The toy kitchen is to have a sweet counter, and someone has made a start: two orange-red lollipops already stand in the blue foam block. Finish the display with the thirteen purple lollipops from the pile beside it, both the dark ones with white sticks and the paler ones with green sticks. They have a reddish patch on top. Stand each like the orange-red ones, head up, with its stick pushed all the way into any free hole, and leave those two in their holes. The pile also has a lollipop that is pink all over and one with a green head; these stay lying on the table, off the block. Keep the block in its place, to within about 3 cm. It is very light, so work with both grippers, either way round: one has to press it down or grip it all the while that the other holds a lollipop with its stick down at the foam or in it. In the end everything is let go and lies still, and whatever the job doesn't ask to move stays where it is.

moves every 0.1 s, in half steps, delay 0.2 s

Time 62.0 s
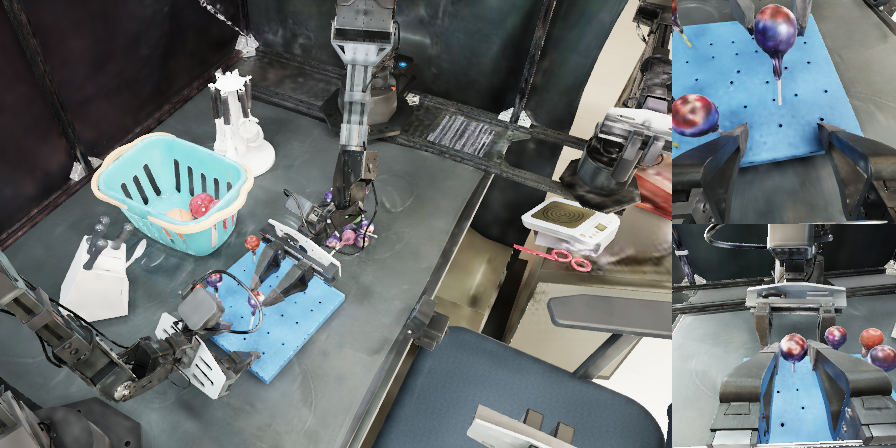C547 R468675370439510422421500562024 L463693365558556559571501430063

R492476494493502499490 L488522490491500508500
R494486495492502501490 L486524489492498506500
R494498495493502499490 L486524489492498506500
R494502495 L486522489492498506500
R495496496 L486522489491500508500
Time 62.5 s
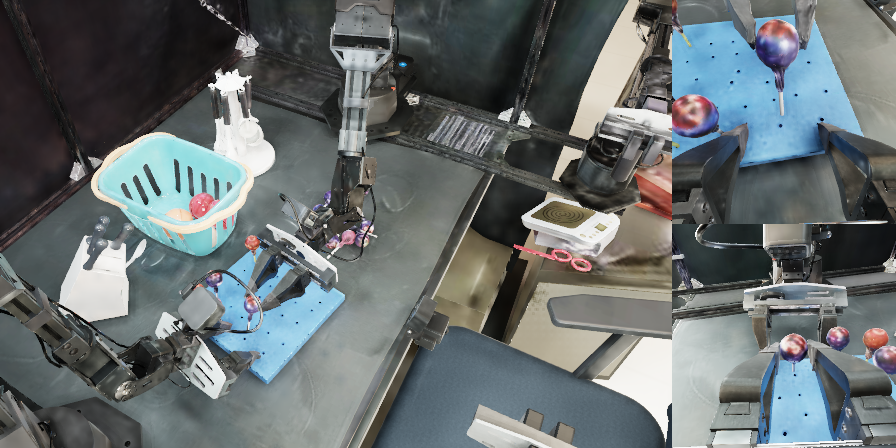C547 R467676369438509422422501563024 L463693365557556559571501430063

R494488498 L486522489491498508500
R495486496 L486524489491498508500
R495484496 L486524489491498508500
R495484496 L488524490492500506500
R495482496 L488524490492498506500
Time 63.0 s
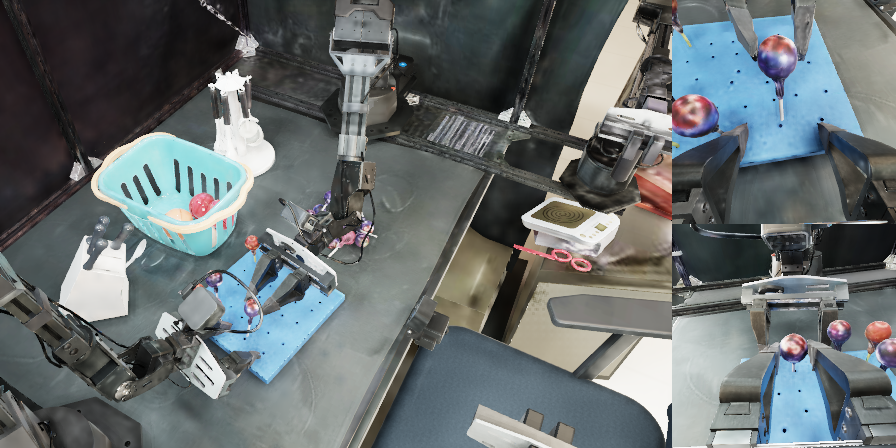C547 R467678369438509422422501563024 L463693365557557559571501430063

R498486496 L486526489491498508500
R500488497 L486522489491498508500
R498492499 L488522490492500506500
R498494499 L486524489491500508500
R501492498 L486524489491498508500
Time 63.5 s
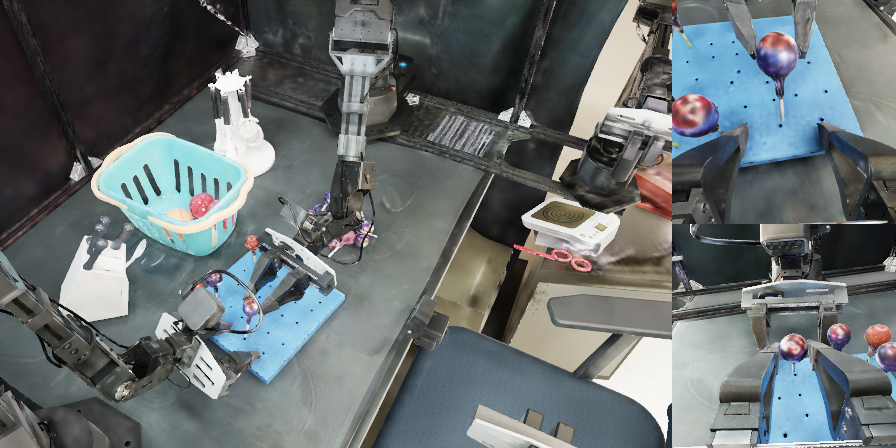C547 R467677369437508422422502563024 L463693365558556559571501430063

R500494500 L486522489491498508500
R500494500 L488520490491498508500
R502496501 L488520490492498506500
R500496500 L486522489492498506500
R499496502 L486524489492500506500
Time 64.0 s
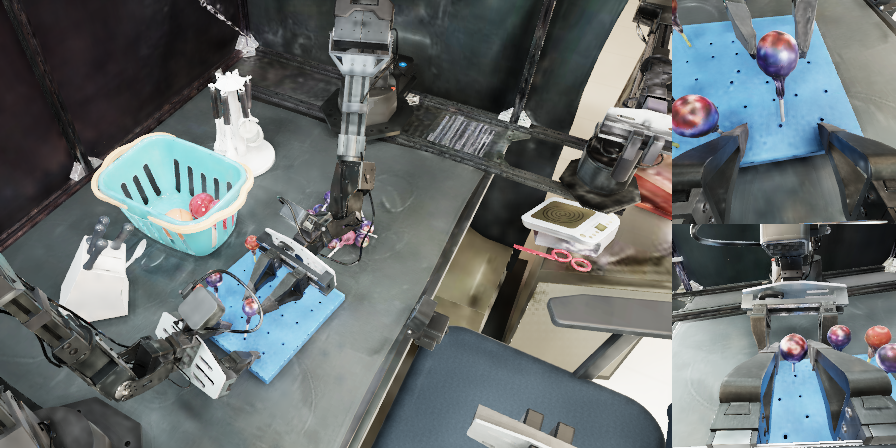C547 R467676369437507422422502563024 L463693365557557559571501430063

R499496502 L486524489492500506500
L488524490492498506500
L486524489491498508500
L486522489491498508500
L486524489491500508500
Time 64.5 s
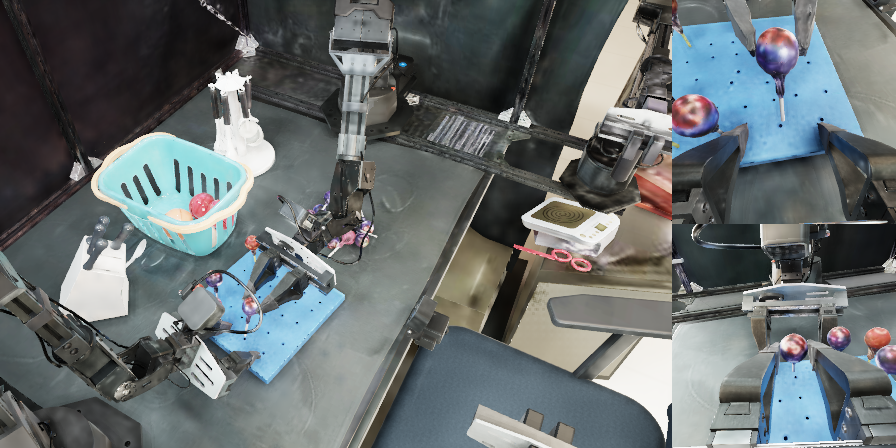C547 R467676369437507422422503563024 L463693365558556559571501430063

L486524489491498508500
R500510503 L486522489491498508500
R498518506500502500490 L486522489491498508500
R498522506 L486524489491500508500
R499528504 L488522490492498506500
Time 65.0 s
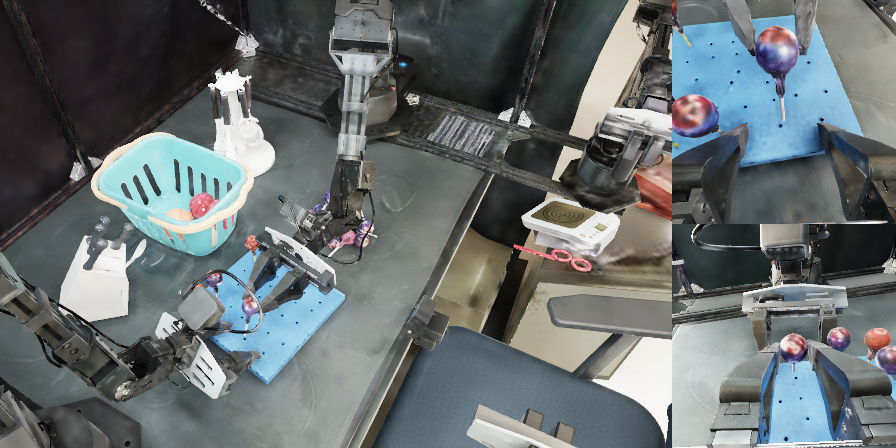C547 R467675369437506423423504563024 L463693365557557559571501430063

R500534503 L486522489492498506500
R501534506 L488524490492498506500
R502528507505500497490 L486524489491498508500
R504526508507500498490 L486524489491500508500
R501524506509500495490 L486522489491500508500
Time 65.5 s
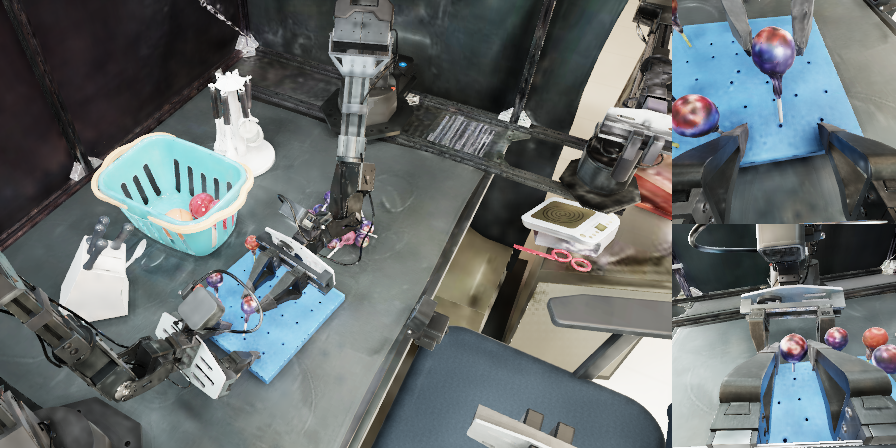C547 R466676369437505423423504564024 L463693365558556559571501430063

R500524503511502493490 L486522489491500508500
R495518493519504487490 L488520490492498506500
R489510485524508481490 L486522489492498506500
R485512480529508474490 L485522490492498506500
R488518480531506471490 L488524490492498506500
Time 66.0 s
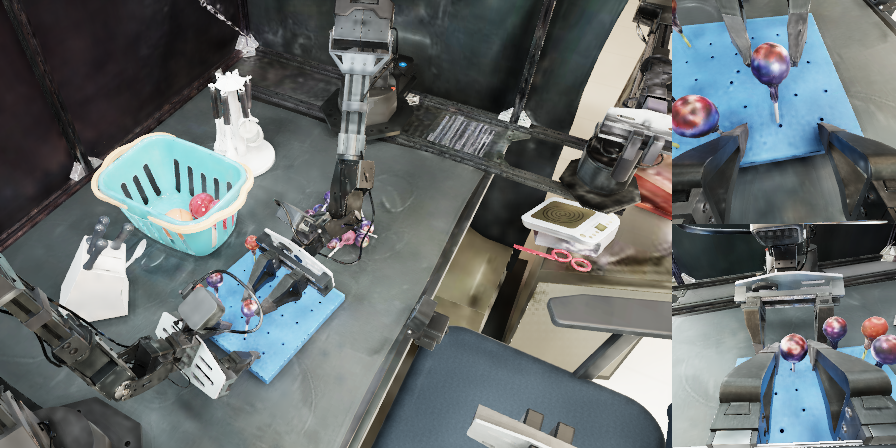C547 R465678369435517426425503566024 L463693365558557559571501429063

R488522480530498473490 L488524490492498506500
R490532484527490473490 L486524489491498508500
R492528491517492483490 L488522490491498508500
R496530499509496489490 L486522489491498508500
R500528503505500494490 L488520490492498506500
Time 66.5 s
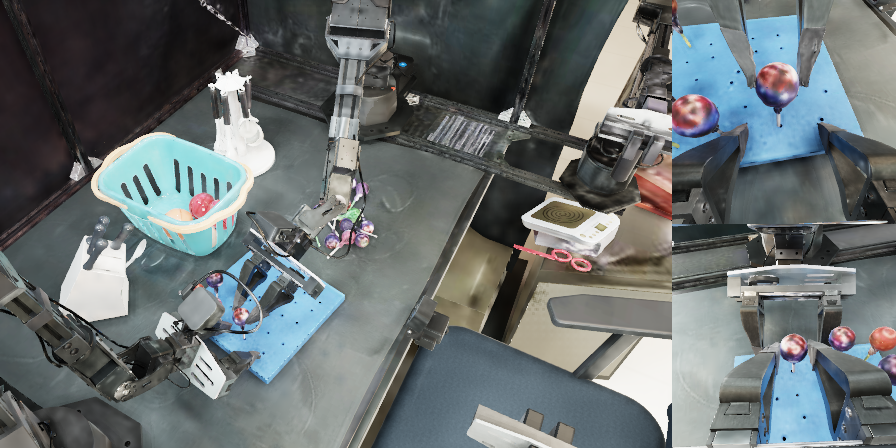C547 R463678365441540430424501565024 L463693365558556559571501430063

R502528501504500495490 L486522489491498508500
R502530501505500497490 L486522489491498508500
R500528503505498497490 L486522489492498506500
R502528501 L488524490492498506500
R503528503505498497490 L486526489492500506500
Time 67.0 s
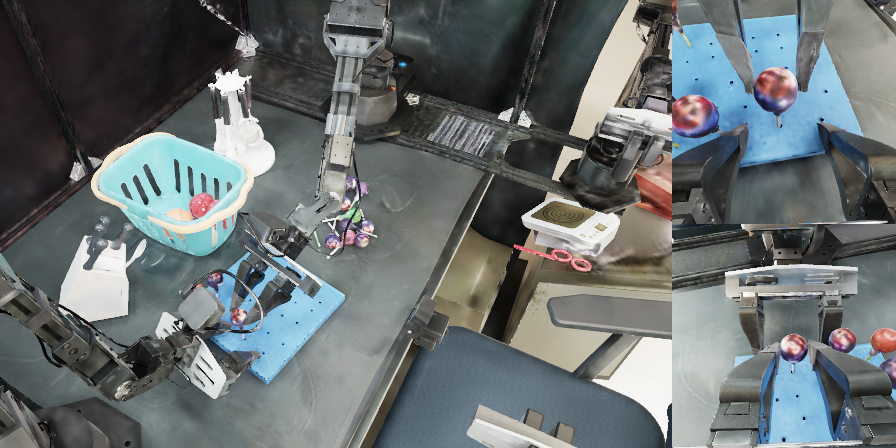C547 R462678365441541430424502565024 L463693365557557559571501430063

R503528503 L486524489492498506500
R502526501 L486524489491498508500
R502526501 L486522489491498508500
R503524503 L488522490491500508500
R503526503 L486524489491500508500
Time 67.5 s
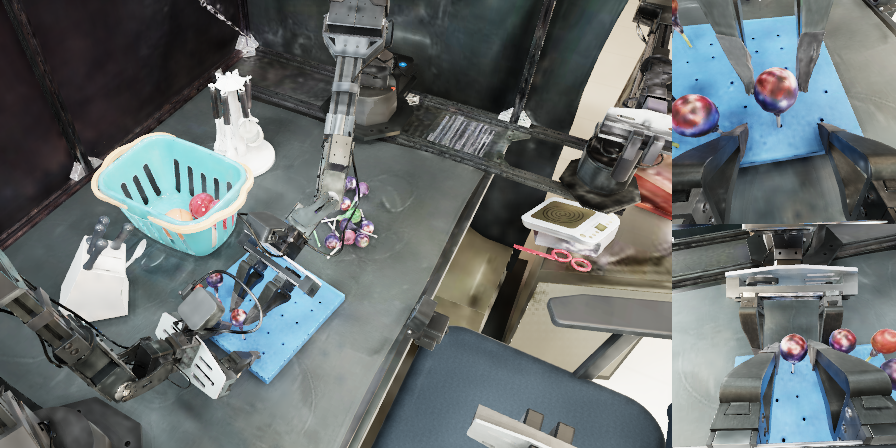C547 R462678365442541430424502565024 L463693365558556559571501430063

R503526503 L488522490492498506500
R500526503 L488520490492498506500
R503504503504494498490 L486522489491498508500
R503484503506488499490 L486522489491498508500
R497496513501496506490 L486522489491498508500
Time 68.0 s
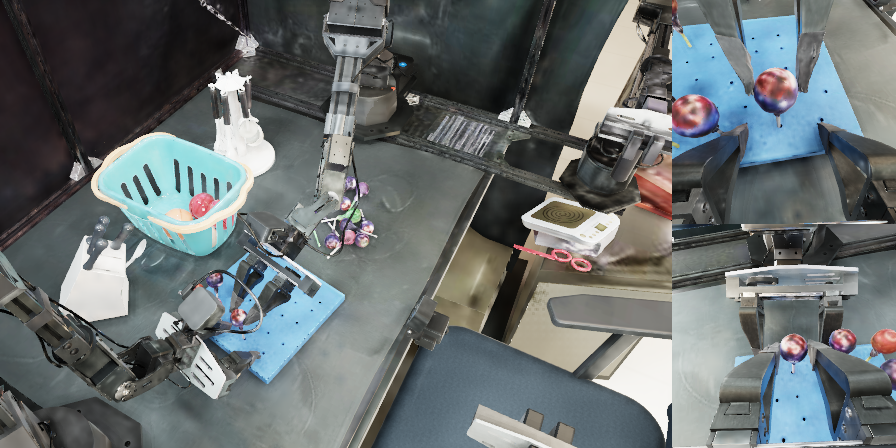C547 R462678365442542430423502564024 L463693365558556559571501430063

R488506521493508515490 L486524489491498508500
R492504519487512523490 L486524489492500506500
R499508517484510526490 L486526489492500506500
R521512509480502525490 L485526490491498508500
R532508503477496525490 L486524489491498508500
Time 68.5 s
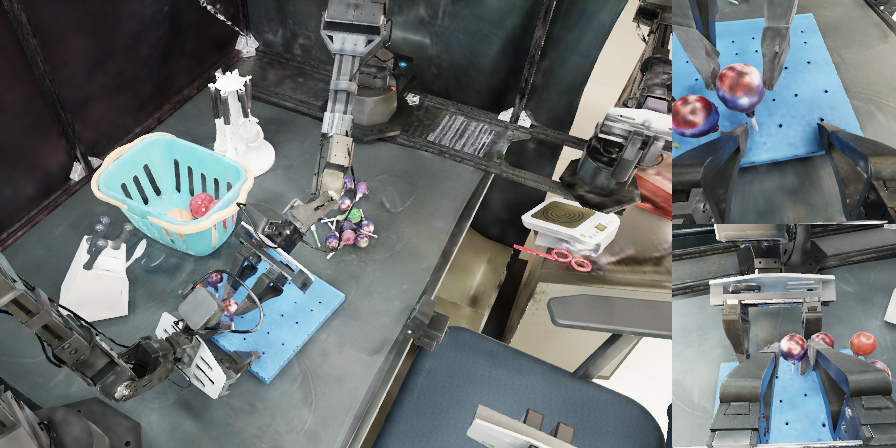C547 R458677369435531431427500569024 L463693365558556559571501430063

R541506500474488522490 L486522489491498508500
R552500496471484520490 L486522489491500508500
R544506497484486513490 L486522489491500508500
R531512497496490507490 L485522490491498508500
R517512498 L488522490492498506500
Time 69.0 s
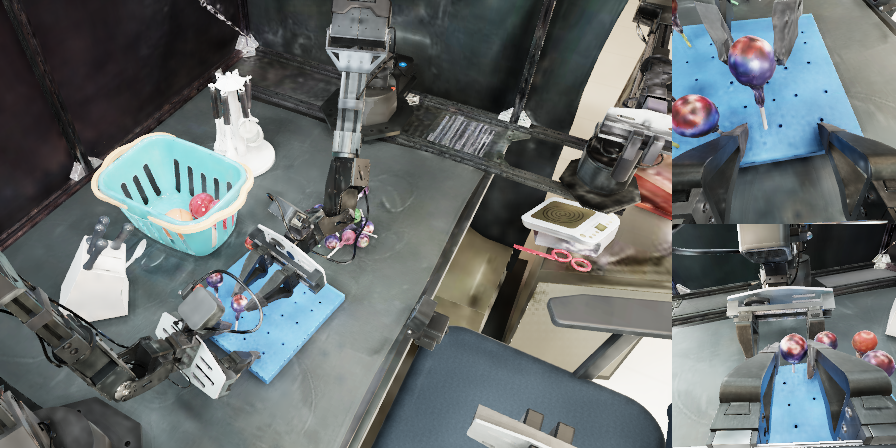C547 R464675370435506424424504565024 L463693365558556559571501429063

R513516500 L485524490492498506500
R508516499 L488524490492498506500
R511514499 L486524489491498508500
R510514500 L486522489491498508500
R506510499 L488522490491498508500
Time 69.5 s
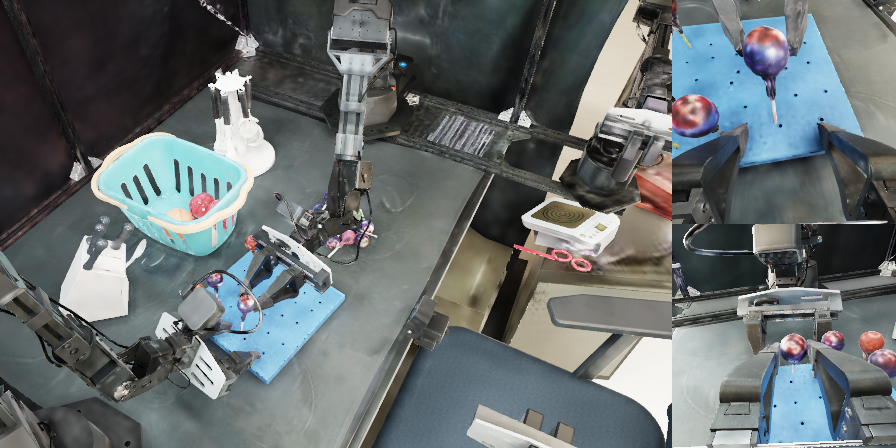C547 R465675369436506423423503564024 L463693365558556559571501429063

R503504500 L488522490492498506500
R504498498 L486522489491498508500
L486522489491498508500
L486522489491498508500
L486524489492498506500
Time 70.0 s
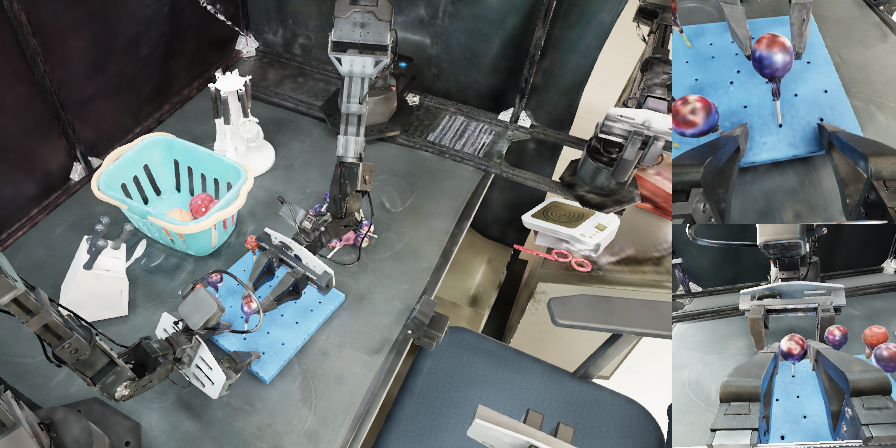C547 R466676369437506423423502563024 L463693365557557559571501430063

L486524489492500506500
R500504500 L486524489492498506500
R497506500 L485524490491498508500
R498512499 L486524489491498508500
R498510496 L486524489491498508500
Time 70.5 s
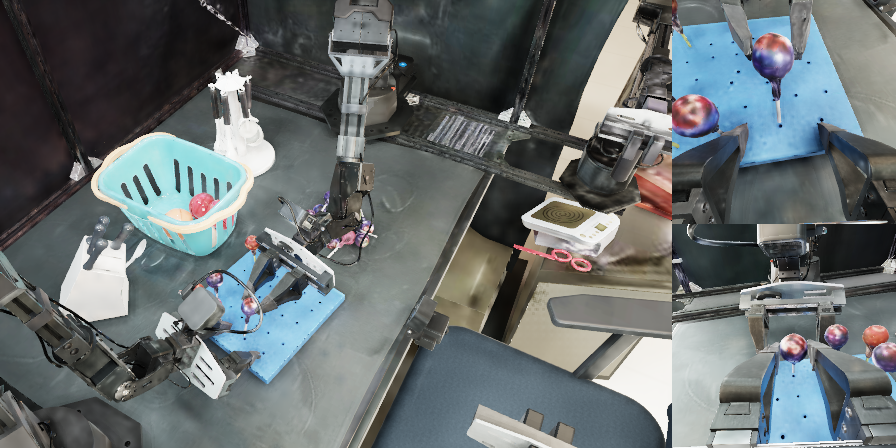C547 R466677369437506423423503563024 L463693365558556559571501430063

R500508497 L486524489491498508500
R498502499498502499490 L486524489491498508500
R500502500 L486524489491500508500
R500500503500500497490 L486524489491500508500
R500500500504500495490 L485524490491498508500
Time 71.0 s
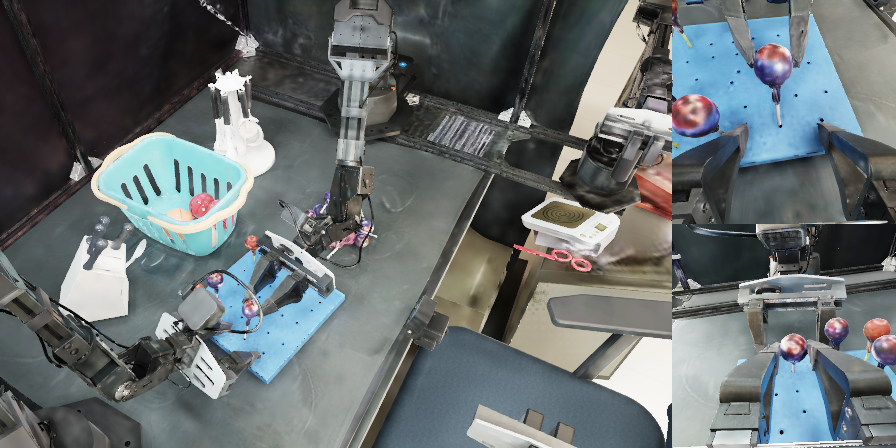C547 R466679370437507423423503563024 L463693365558556559571501430063

R497502497505502494490 L486522489491498508500
R492502491514506486490 L486520489491498508500
R489504485522510479490 L486520489491498508500
R484506482527510473490 L486522489492498506500
R481502479528508472490 L486524489492500506500
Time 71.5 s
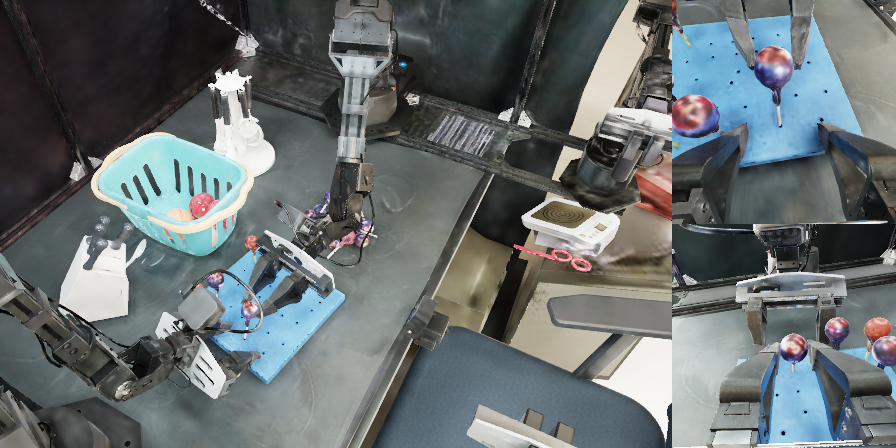C547 R466680368436517425425502566024 L463693365557557559571501430063

R482506480526498472490 L486526489492500506500
R483508483523492472490 L486526489492498506500
R486502489512494482490 L486524489491498508500
R492500494503498490490 L486522489491498508500
R494502498499500494490 L486522489491498508500
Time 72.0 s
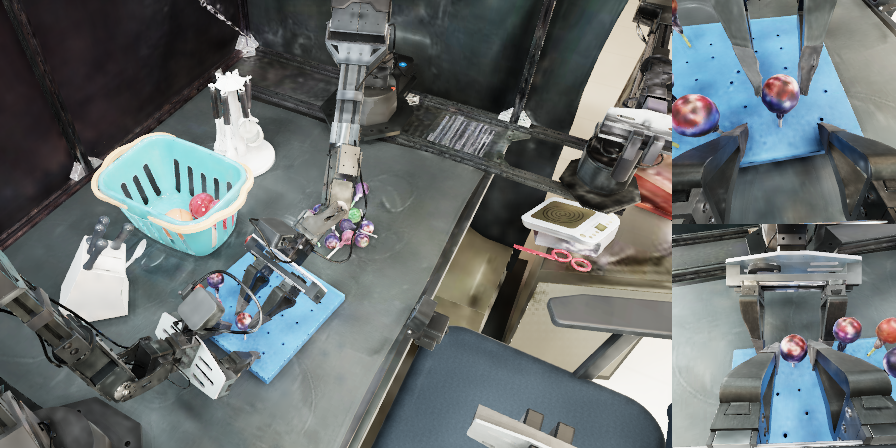C547 R463681365441541431424500565024 L463693365558556559571501430063

R497502497 L486522489491498508500
R496502499 L486522489491500508500
R496502499 L486524489491500508500
R494500498 L485524490491498508500
L486524489492498506500
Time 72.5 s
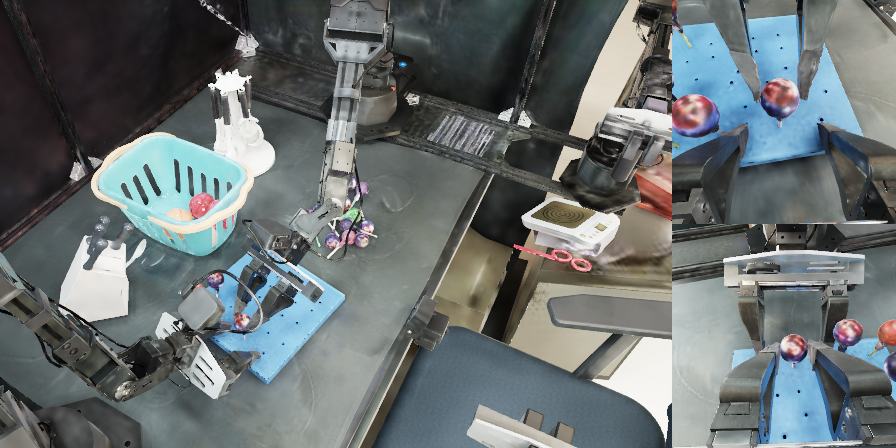C547 R463681365441542431424501565024 L463693365558557559571501430063

L485522490492498506500
R494500498 L486520491492498506500
L486522489491498508500
R497502497 L486522489491498508500
R497496497500500497514 L485522490491498508500
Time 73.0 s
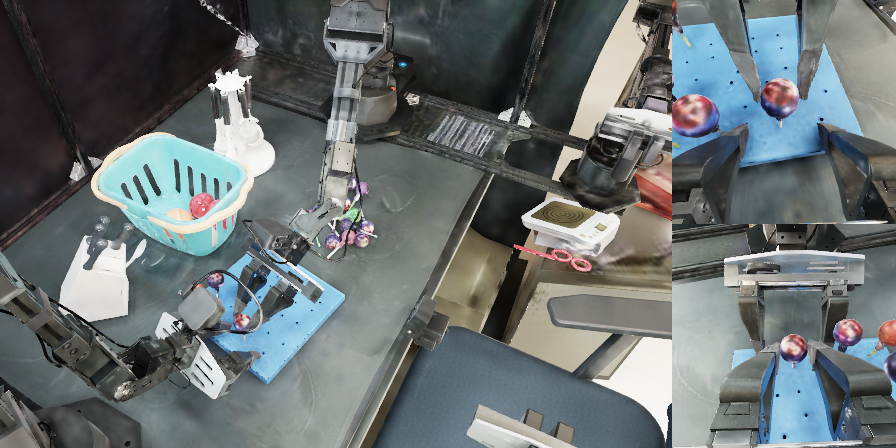C547 R463681365441542431424501565024 L463693365558556559571501430063

R497488497500500497509 L485522490492498506500
R510472513500498497506 L486526489492498506500
R520450526 L486526489492498506500
R539436550511472512500 L485524490491498508500
R557438570525448523500 L486524489491498508500
